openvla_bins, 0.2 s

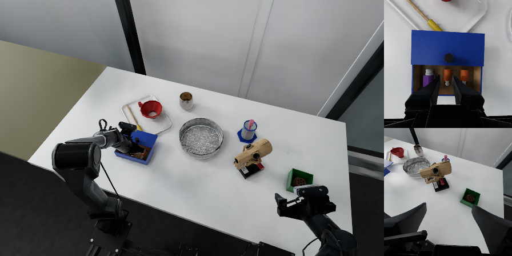R 327 217 724, -5 -23 97, 100 -8 4, 99. L -268 97 1017, 10 29 95, 96 23 -17, 27. Camera 928, -1 -58 -82

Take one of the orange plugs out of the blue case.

128 128 128 128 128 128 255 128 130 133 128 128 128 68
